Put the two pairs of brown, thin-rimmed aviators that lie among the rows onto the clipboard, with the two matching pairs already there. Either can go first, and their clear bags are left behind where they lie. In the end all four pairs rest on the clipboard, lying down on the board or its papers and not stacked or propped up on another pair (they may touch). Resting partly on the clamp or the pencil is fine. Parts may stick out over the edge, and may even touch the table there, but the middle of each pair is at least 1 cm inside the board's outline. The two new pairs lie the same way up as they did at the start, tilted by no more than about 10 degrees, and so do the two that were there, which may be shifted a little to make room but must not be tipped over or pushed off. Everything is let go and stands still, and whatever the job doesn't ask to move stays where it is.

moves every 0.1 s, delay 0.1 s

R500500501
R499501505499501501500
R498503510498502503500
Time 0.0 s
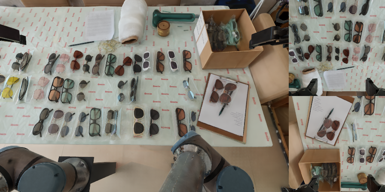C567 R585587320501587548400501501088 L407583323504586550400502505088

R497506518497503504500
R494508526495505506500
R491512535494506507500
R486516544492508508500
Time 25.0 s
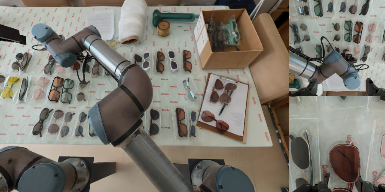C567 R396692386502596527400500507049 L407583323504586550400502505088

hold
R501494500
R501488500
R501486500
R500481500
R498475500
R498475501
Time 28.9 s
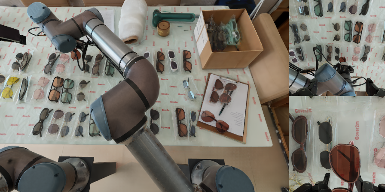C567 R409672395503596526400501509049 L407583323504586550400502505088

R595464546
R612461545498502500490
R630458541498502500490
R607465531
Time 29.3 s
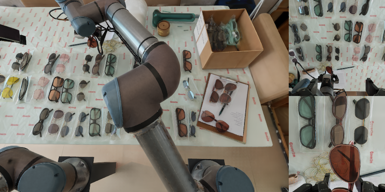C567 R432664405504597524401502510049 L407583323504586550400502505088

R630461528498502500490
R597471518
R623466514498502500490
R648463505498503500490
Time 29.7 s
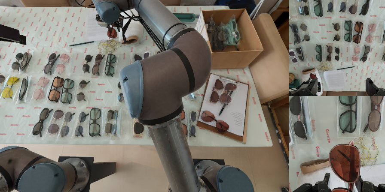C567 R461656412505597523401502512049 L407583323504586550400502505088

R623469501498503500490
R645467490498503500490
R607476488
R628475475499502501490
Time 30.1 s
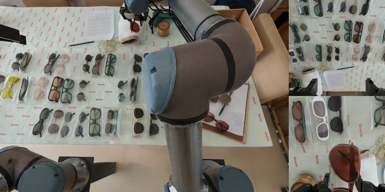C567 R497647413505598520401502515049 L407583323504586550400502505088

R597481478
R620480463499502501490
R637481445499503501490
R612485451499503501490
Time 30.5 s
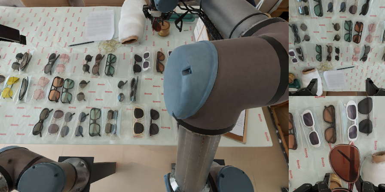C567 R524643406505598519401502516049 L407583323504586550400502505088

R623488434499503501490
R588493448
R597496430500503501490
R602501413500503501490
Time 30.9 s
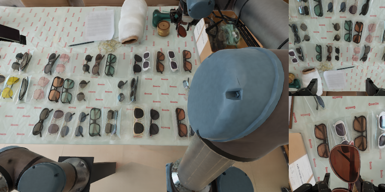C567 R548640393505598518402501518049 L407583323504586550400502505088

R582502427
R583507412500503501490
R578513402501503501490
R559512420
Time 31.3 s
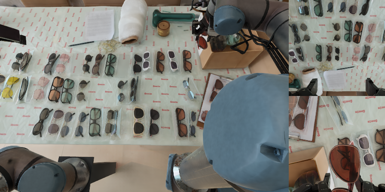C567 R572641371504598518402501521049 L407583323504586550400502505088

R556518410
R549523405501503501490
R544530398501503501490
R537535397502503501490
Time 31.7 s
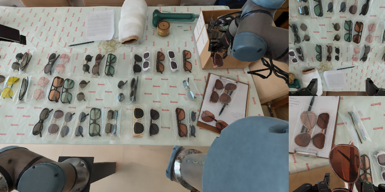C567 R585644352504598519403500523049 L407583323504586550400502505088

R527538402502503500490
R518539411502503500490
R511537423
R506534436
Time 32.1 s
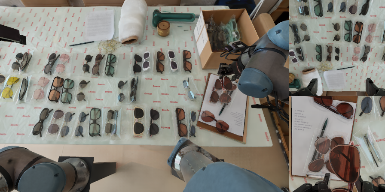C567 R593654326504598520403499526049 L407583323504586550400502505088

R502528450
R501521465
R500514478
R500508488
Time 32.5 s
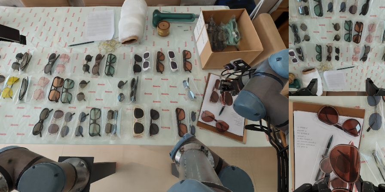C567 R593660315505598520404499527049 L407583323504586550400502505088

R499504494
R499502497
hold
hold
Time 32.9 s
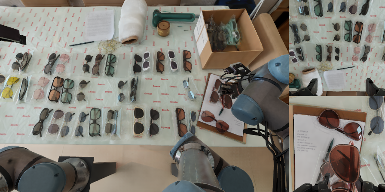C567 R593661313505598520404499527049 L407583323504586550400502505088

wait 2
R511504503501501500490
R537514506502503500490
R571528507504506499490
R601541503505508498490
R613547496505508497490
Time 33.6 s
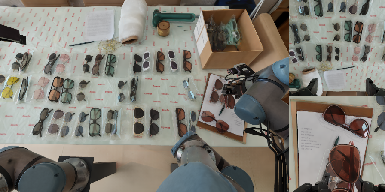C567 R604665314506597523404499530049 L407583323504586550400502505088

R601543491504507497490
R572532490503505498490
R544521492501503499490
R523512495
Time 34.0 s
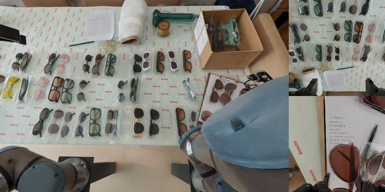C567 R626675312509596526406500535049 L407583323504586550400502505088

R511506497
R505503499
R503501500
R502500500
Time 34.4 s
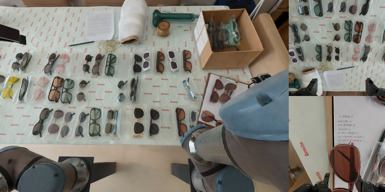C567 R628676311509596525406500535049 L407583323504586550400502505088

hold
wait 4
R498506500
R498511499
R498517499
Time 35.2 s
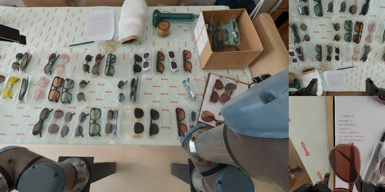C567 R629676311510596525406500535049 L407583323504586550400502505088

R498521498
R498524499
R499525499
R499524499
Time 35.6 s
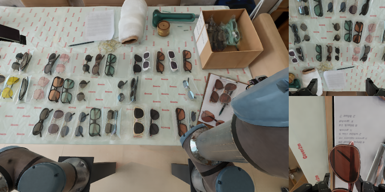C567 R628681311510596525406500535049 L407583323504586550400502505088

R499523499
R499519499
R499516500
R499512500
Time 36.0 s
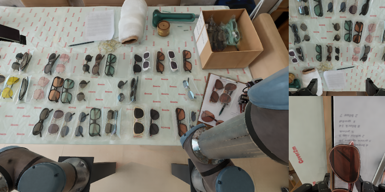C567 R628686311510596525406500535049 L407583323504586550400502505088

R499509500
R499506500500500500515
R499504499500500500515
R499503499500500500515
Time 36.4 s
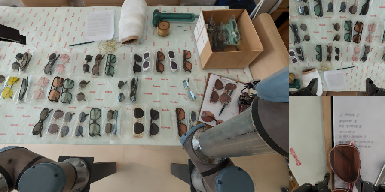C567 R628688311510596525406500535049 L407583323504586550400502505088

R499502499500500500515
R500502499500500500512
hold
hold
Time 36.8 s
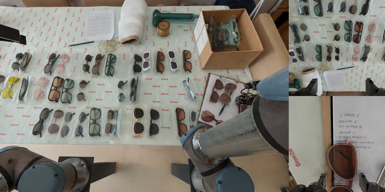C567 R628689311510596525406500535064 L407583323504586550400502505088

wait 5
R500493501
R500487501
R500483501
R500479501
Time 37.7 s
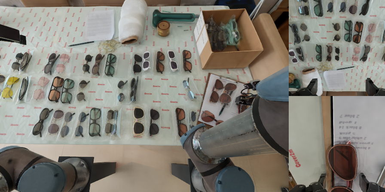C567 R628688311509596525406500535064 L407583323504586550400502505088

R500477501
R500478501
R500477501
R500476501
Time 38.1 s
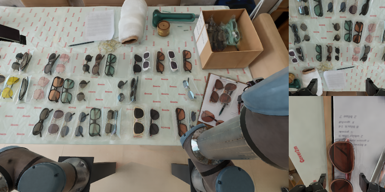C567 R628683311509596525406500535064 L407583323504586550400502505088

R500478501
R501477501
R501476501
R501477500
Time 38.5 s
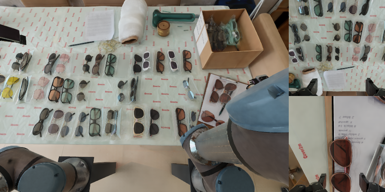C567 R628677311509596525406500535064 L407583323504586550400502505088

R500477500
R500476500
R500477500
R501477501
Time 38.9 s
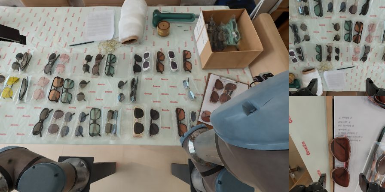C567 R628673311509596525406500535064 L407583323504586550400502505088

R501476501
R501477501
R501483501
R500488500
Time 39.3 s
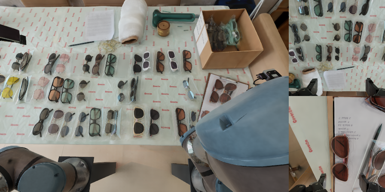C567 R628667311509596525406500535064 L407583323504586550400502505088

R500493500
R500496500
R500497500
R501498501
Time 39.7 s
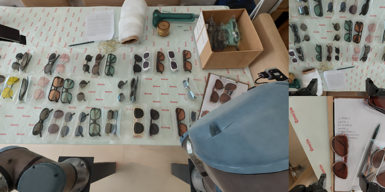C567 R628666311509596525406500535064 L407583323504586550400502505088

R501498501
hold
hold
hold
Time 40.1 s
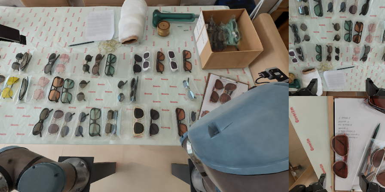C567 R628665311510596525406500535064 L407583323504586550400502505088

hold
hold
hold
hold
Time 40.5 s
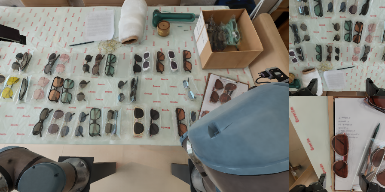C567 R628665311510596525406500535064 L407583323504586550400502505088

hold
hold
hold
hold
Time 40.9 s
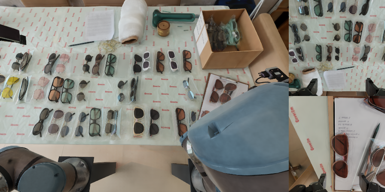C567 R628665311510596525406500535064 L407583323504586550400502505088

hold
hold
hold
hold
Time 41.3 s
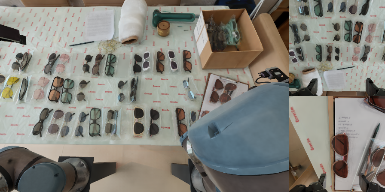C567 R628665311510596525406500535064 L407583323504586550400502505088

done
